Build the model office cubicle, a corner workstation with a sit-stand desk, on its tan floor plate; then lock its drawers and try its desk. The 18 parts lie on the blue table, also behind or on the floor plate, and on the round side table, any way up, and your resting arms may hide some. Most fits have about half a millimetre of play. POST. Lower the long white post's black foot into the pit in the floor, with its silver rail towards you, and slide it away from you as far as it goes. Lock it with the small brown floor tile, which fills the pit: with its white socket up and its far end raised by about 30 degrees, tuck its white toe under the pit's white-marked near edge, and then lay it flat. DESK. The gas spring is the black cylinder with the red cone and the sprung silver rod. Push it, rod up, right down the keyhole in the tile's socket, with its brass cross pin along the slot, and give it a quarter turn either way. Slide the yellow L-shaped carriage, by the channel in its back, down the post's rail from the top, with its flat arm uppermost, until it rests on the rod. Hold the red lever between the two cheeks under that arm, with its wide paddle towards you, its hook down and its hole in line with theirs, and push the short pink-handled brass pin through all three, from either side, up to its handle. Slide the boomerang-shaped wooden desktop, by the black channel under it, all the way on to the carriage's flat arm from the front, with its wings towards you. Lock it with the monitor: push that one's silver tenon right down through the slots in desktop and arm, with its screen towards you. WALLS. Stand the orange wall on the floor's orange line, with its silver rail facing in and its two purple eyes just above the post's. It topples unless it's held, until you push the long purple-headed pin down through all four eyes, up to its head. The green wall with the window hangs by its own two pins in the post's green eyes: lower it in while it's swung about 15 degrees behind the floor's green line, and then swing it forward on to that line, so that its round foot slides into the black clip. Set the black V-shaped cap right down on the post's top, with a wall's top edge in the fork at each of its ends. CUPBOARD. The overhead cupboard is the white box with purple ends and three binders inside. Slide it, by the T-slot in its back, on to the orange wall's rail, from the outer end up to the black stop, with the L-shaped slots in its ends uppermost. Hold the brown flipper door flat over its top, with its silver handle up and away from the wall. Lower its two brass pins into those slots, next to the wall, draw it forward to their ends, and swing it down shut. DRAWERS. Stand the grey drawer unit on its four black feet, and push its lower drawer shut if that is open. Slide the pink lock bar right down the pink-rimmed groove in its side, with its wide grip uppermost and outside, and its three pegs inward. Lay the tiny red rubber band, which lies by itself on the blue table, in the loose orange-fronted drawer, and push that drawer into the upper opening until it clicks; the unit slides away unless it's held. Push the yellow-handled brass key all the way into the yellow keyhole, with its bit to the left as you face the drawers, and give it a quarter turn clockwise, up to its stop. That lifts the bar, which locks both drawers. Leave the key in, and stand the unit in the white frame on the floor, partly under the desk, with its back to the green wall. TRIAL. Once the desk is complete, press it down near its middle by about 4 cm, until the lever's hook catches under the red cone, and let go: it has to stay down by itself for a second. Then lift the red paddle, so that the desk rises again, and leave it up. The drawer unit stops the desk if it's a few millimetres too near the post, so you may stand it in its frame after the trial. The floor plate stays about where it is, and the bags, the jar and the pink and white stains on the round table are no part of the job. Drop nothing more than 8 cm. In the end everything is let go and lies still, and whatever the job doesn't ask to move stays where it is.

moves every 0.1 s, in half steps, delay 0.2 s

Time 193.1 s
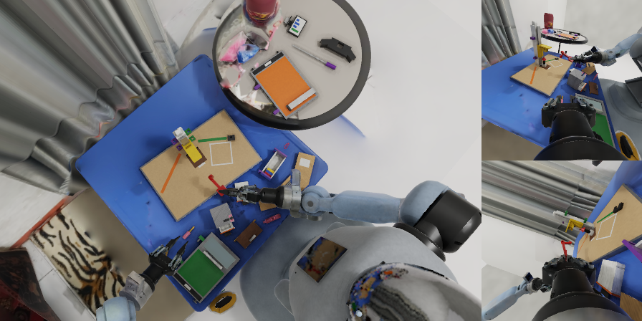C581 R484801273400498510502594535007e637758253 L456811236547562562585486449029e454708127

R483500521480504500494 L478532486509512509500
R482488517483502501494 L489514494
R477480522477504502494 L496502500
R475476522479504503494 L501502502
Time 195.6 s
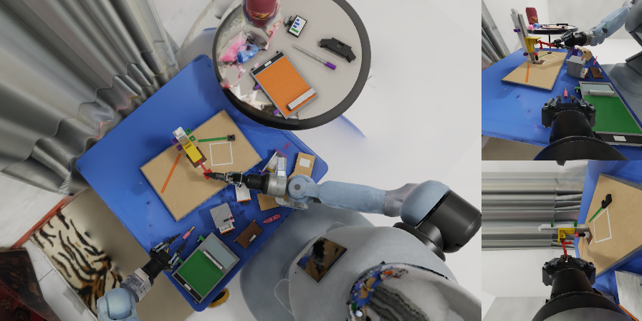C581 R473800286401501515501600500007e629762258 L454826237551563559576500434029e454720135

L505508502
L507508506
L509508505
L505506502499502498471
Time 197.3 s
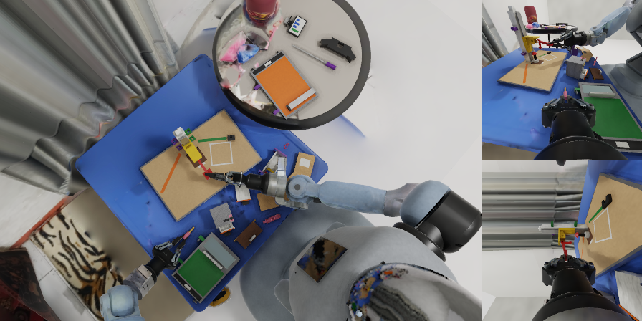C581 R473800286401501515501600500007e629762258 L455825238551563558575499434011e454721137

L476444582509508487490
L468468574506506493490
L468478570505504496490
L477484546e496522539
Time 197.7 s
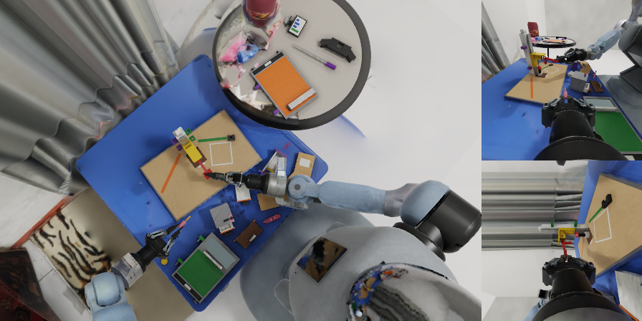C581 R473800286401501515501600500007e629762258 L454813249560556557571495430011e452722142

L477486546502502499490e497520541
L478486557501504497490
L478478576503504497490
L480484549
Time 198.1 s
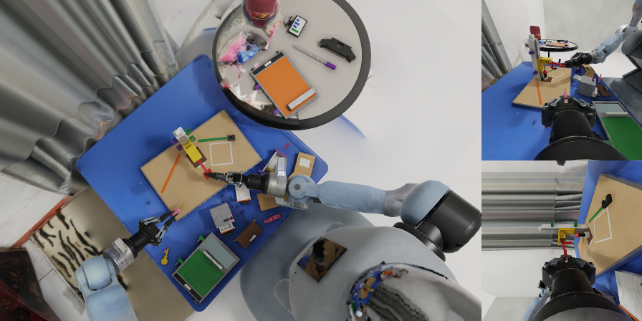C581 R473800286401501515501600500007e629762258 L450810259563553556569495428011e450726152

L481486546502502499490
L484486556502506499490
L484478576504508500490
L487486548
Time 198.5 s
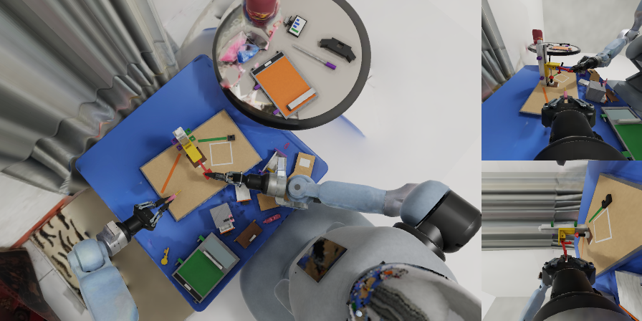C581 R473800286401501515501600500007e629762258 L447807268565552556568494427011e449729163

L491484544503502501490
L501482550503506501490e490482555
L507474563505508502490e491480566
L501482546502508504490
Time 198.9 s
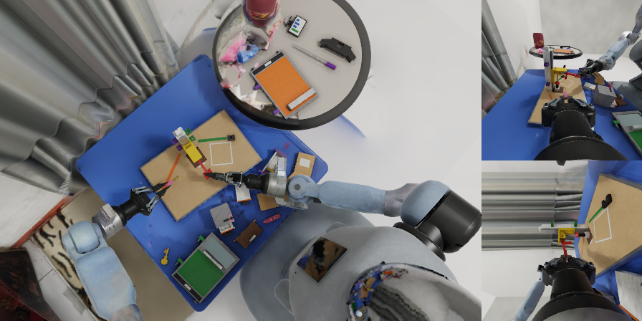C581 R473800286401501515501600500007e629762258 L445804281568550554564496423011e448729177

L509490529
L517494523
L522496519
L520496515501502502490
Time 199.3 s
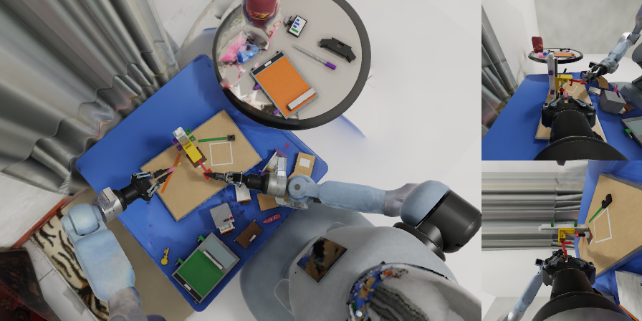C581 R473800286401501515501600500007e629762258 L447800290569550552561498421011e447727186

L518496511e493488503
L518496510e494486505
L509498505
L508496507500502500490
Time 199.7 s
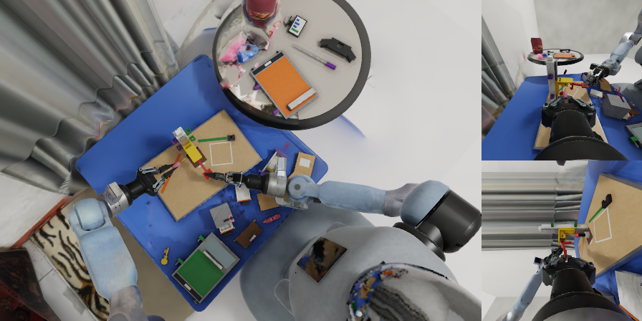C581 R473800286401501515501600500007e629762258 L450800293569550553561499421011e447726186

L509496509
L510496508
L507496506
L503496503e495492504
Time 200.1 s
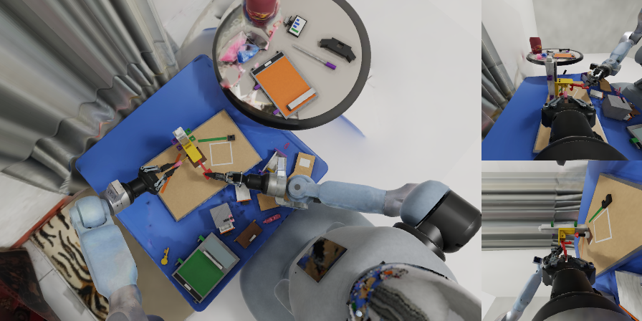C581 R473800286401501515501600500007e629762258 L452799294569550552560499420011e446725187

hold
hold
hold
hold
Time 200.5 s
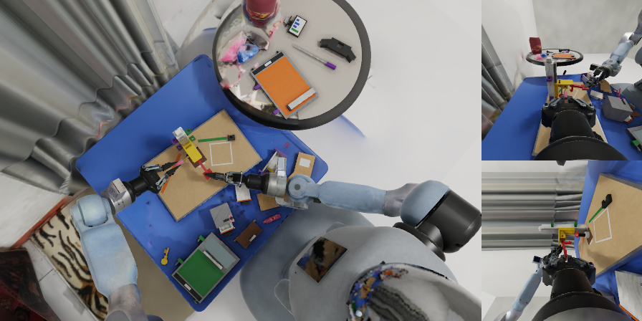C581 R473800286401501515501600500007e629762258 L453799295570550551560499420011e446724187

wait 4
R499500503
hold
R498500505
R497502508
R496502506
R500504504
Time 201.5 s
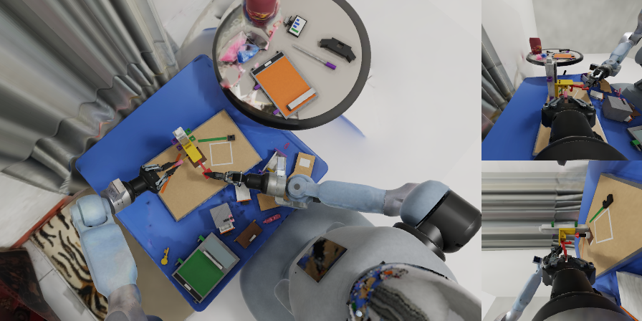C581 R473800287401501515501600500007e628762258 L453799295569550551560499420011e446724187

hold
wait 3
R497502503
R496502506
R495500509
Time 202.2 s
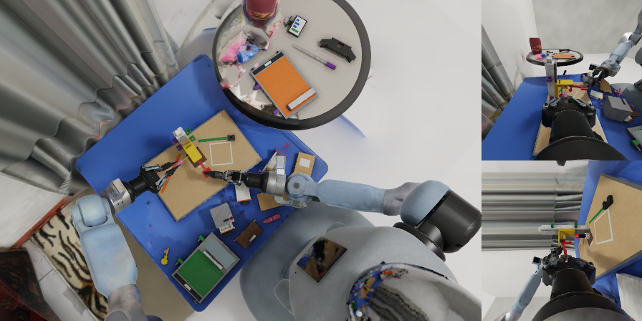C581 R472800287401501515501600500007e628763258 L453799295569550551560499420011e446724187

R495500509
R496500506
hold
hold
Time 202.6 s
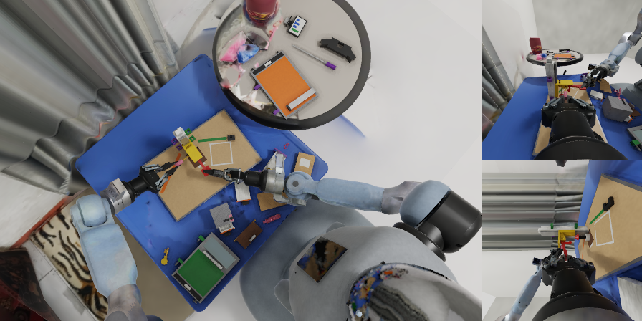C581 R472800289401501515501600500007e627763259 L453799295569550551560499420011e446724187

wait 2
R501500502502498499494
R498500505
R495500509
R493500510
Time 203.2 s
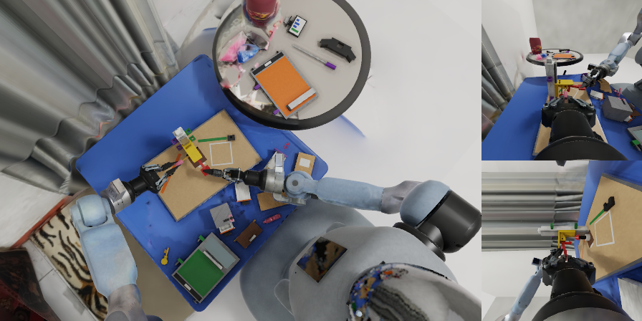C581 R471800289401501515501600500007e627763259 L453799295569550551560499420011e446724187

R492500510
R495500509
R497500503e500498513
Re501498513
